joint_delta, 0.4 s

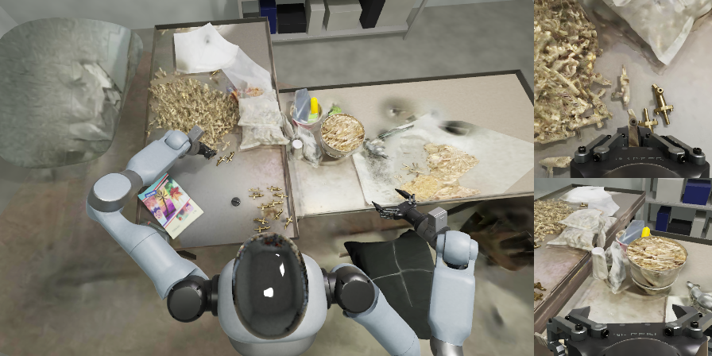R joints -128 50 109 123 50 -34 -51, 305 -441 260, 75 33 -58, 41 -91 1, 103. L joints 135 49 -73 -74 -87 28 24, 626 237 58, 29 -31 -91, -74 -68 0, 13. Camera 17 -1 1219, 37 -1 -93, -5 -100 -1

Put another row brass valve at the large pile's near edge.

L533521529536463461481487
